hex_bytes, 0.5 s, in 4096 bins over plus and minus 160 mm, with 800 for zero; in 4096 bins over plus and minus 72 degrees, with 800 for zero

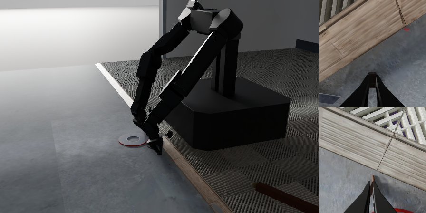R -90 870 1946, 27 93 26, 68 1 -73, 4. L 0 869 1651, 32 94 -9, -23 -1 -97, 10. Camera 883, 0 34 94, 100 0 0

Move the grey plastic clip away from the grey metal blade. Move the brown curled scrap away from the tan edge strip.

7988F56776E8804AA1FFD70F7806C0900805524F15
